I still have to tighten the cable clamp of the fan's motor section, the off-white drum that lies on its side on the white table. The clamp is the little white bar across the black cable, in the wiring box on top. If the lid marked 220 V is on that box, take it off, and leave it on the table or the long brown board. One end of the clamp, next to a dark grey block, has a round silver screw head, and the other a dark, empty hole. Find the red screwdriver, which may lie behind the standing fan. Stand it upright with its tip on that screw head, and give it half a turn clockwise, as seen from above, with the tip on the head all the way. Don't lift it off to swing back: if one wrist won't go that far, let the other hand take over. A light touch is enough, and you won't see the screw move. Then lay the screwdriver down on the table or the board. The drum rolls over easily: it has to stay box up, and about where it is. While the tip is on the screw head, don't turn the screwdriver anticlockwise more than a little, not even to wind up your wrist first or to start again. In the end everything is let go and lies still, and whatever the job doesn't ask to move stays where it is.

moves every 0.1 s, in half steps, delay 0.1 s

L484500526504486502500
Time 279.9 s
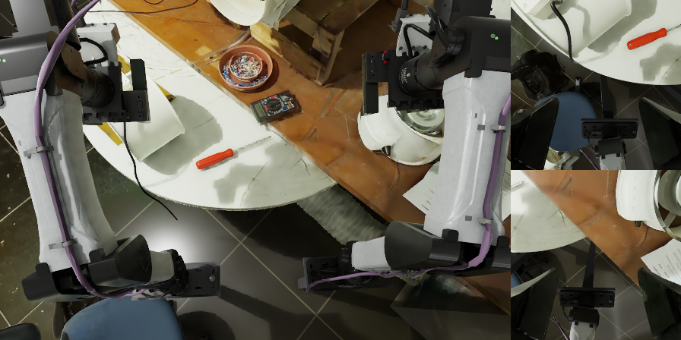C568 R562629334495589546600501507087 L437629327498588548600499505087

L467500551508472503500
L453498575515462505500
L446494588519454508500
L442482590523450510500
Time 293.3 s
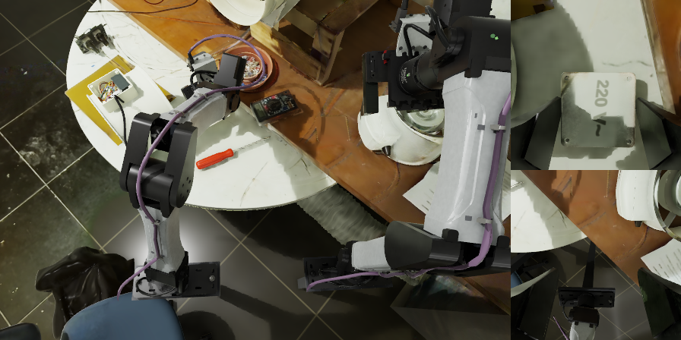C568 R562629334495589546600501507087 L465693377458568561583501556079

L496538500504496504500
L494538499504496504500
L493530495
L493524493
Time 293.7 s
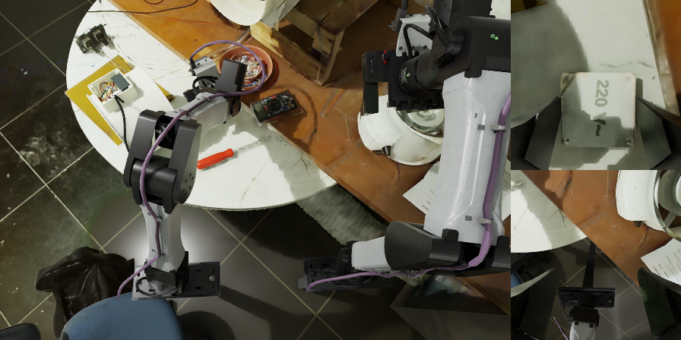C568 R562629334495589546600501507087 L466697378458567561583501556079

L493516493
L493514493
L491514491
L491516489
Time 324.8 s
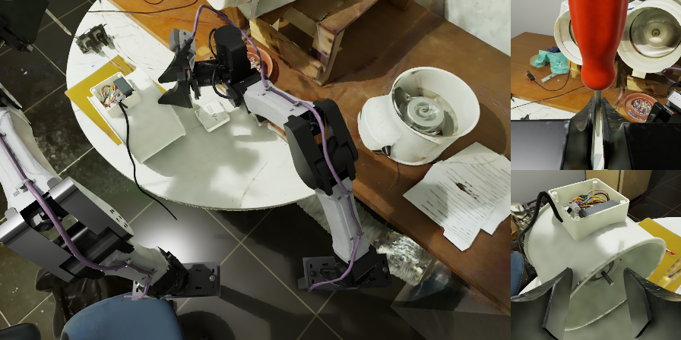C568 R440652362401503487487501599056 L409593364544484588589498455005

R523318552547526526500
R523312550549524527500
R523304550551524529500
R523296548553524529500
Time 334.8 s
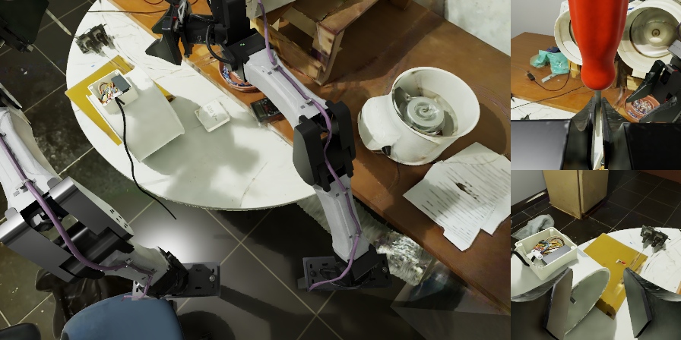C568 R440631377400502509509498600056 L409593364544484588589498455005

R503490466490490503500
R505478471496492504500
R506470477501494506500
R506468479503496506500
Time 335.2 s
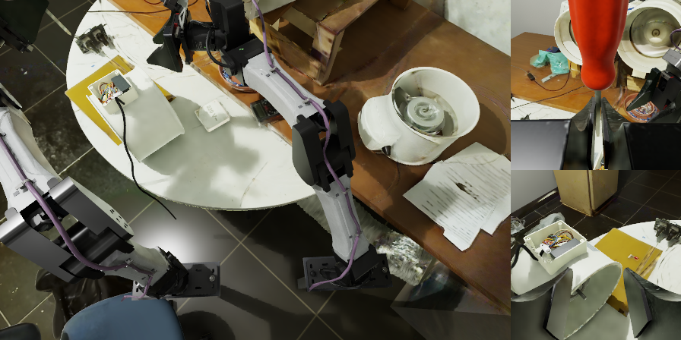C568 R439634375400503506506503600056 L409593364544484588589498455005

R506466481503496506500
R506466483503496506500
R507466485505498506500
R505474489
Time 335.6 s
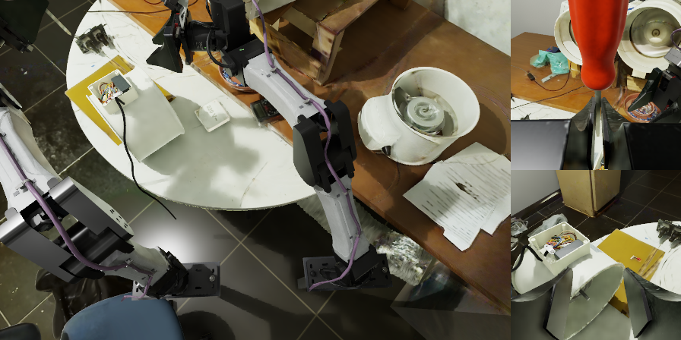C568 R440631374400502505505503600056 L409593364544484588589498455005

R503486494
hold
R498512502
R498516504
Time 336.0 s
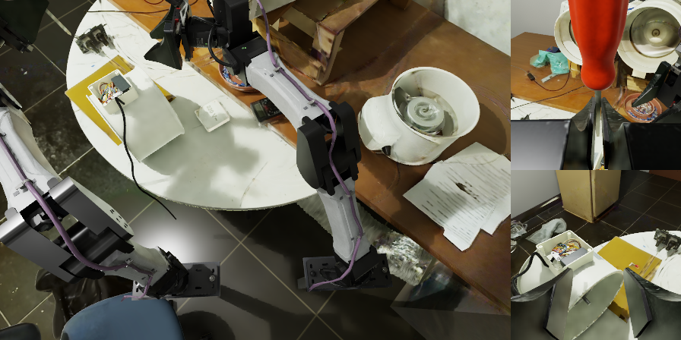C568 R441627372400499504504501600056 L409593364544484588589498455005

R498512504
R498512502
R498512504
R498512504
R498510502
R498510504
R498510504
R498510502
R498510502
R498510502
R498510504
R500510504
R500510502
R500510502 L502506500498476500496
R500508502 L506514499494452501496
R500508502 L508518495492430499496
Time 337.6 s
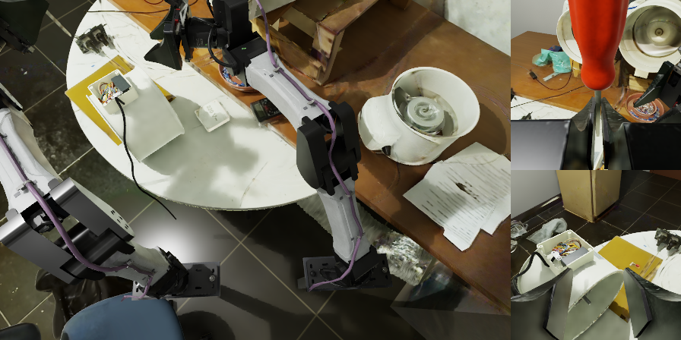C568 R440628372400500504504501600056 L409596364537485592592495462005

R500508502 L509508493492420503496
R500508502 L495512492490414505496
R500508502 L477526494488408501496
R500508502 L467538495484406500496
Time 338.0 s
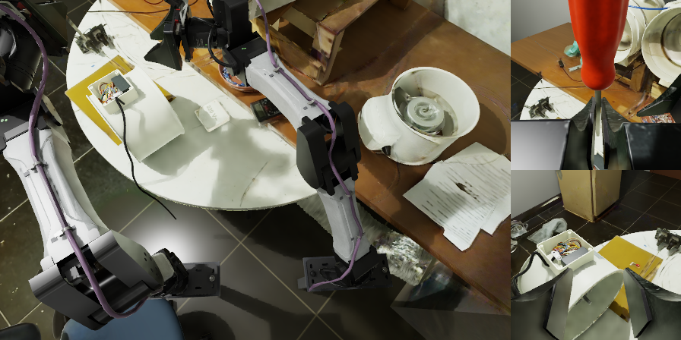C568 R440628372400500504504501600056 L417596363504488599600496495005

R498506502 L465540491484404500496
R500506502 L464530483486404501496
R500506502 L463520475490404503496
R500506502 L463510467494408503496
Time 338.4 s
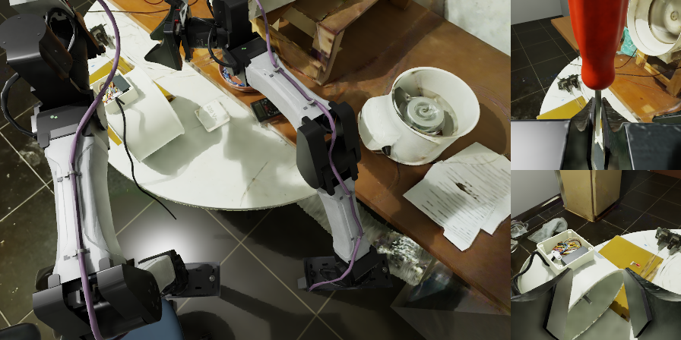C568 R440628372400500504504502600056 L419604365466499594594498534005

R500506502 L464506465496414502496
R498504502 L467510467498422500496
R498504502 L471514475498428500496
L478510480500434500496
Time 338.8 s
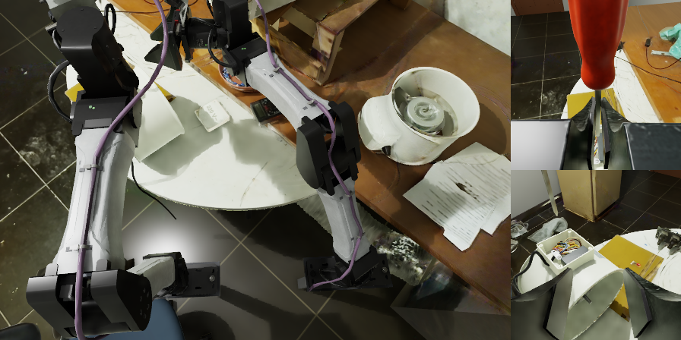C568 R440629372400500504504502600056 L417608361435502576576503565005

L486502481506440499496
R500496500 L490490483510444499496
R500494500 L494480482516448498496
R500494500 L496478484518448498496
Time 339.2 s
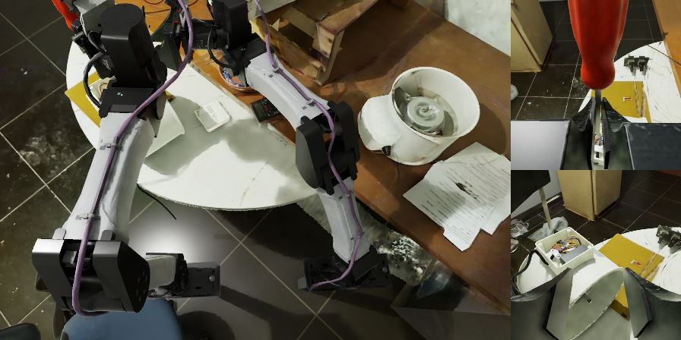C568 R440629373400500504504502600056 L417614358417505556556509582005

R500494500 L501486486516450498496
R500494500 L501496492516466496496
R502494500 L500506496516482496496
R502494500 L498510500516496496496
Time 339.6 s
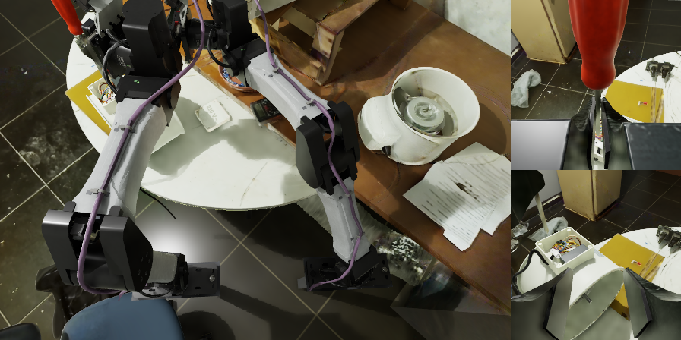C568 R440629373400501504504502600056 L417615356409503540541508591005

R500494500 L500520504514502497496
R500496500 L503522506512506497496
R500494500 L503514506514510497496
R500494500 L503504508518510496496
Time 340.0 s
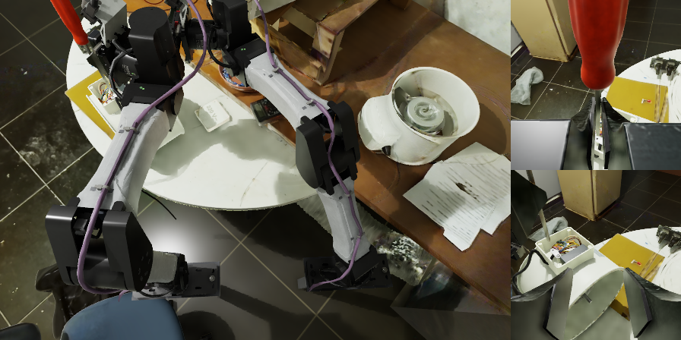C568 R440629373400501504504502600056 L417622356408504540540510591005

R500496500 L505498508518512496496
R500496500 L505492510518512496496
R500496500 L505490510516512496496
R500494500 L505488508516510496496
